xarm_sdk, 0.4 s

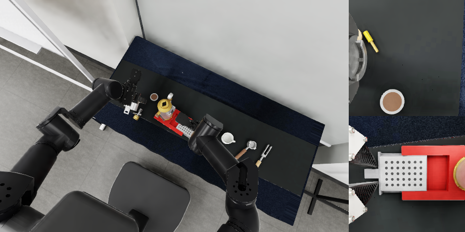R 496 -103 26, 12 5 -99, 99 -13 11, 29. L 513 285 67, 20 10 -97, 16 -99 -7, 68. Camera 273 -83 1174, 22 12 -97, 45 -89 -1
right.set_servo_cartesian([496.4, -102.8, 26.3, 173.7, -3.9, 83.2])
right.set_gripper_position(295)
left.set_servo_cartesian([513.2, 285.2, 66.8, -175.9, -12.4, 8.2])
left.set_gripper_position(691)

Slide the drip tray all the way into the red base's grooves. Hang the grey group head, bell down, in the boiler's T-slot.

right.set_servo_cartesian([497.4, -89.8, 25.6, 173.9, -4.0, 83.0])
right.set_gripper_position(299)
left.set_servo_cartesian([513.3, 285.3, 66.8, -176.0, -12.4, 8.2])
left.set_gripper_position(276)
